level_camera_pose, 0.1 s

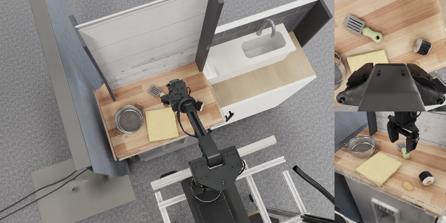R 29 872 256, 2 100 2, 100 -2 -4, 56. Camera 975, 0 97 25, 100 0 0
R507718314502600502600498496056

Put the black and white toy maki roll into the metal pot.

R522721317501600501596499473056
